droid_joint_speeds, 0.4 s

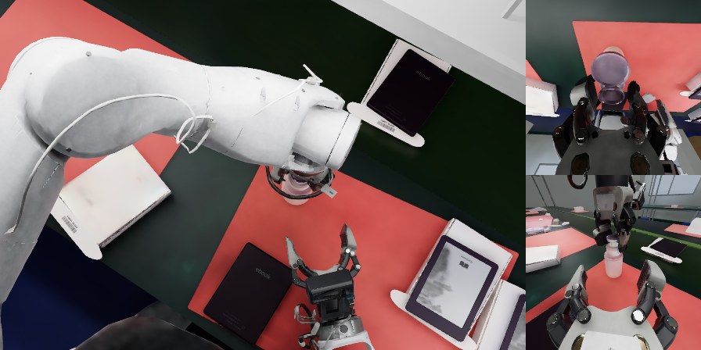R joints -100 -76 68 -96 -91 -20 -18, 372 -7 130, 71 70 5, 70 -71 0, 94. L joints -21 -85 46 -74 -78 42 -32, 442 66 122, 0 1 -100, 13 -99 -1, 51. Camera 208 -2 1017, 22 14 -97, 53 -85 0

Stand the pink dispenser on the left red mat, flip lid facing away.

[0.00, 0.00, 0.00, 0.00, 0.00, 0.00, 0.00, 0.21, 0.15, 0.10, -0.18, 0.04, -0.70, 0.36, 0.66, 0.58]
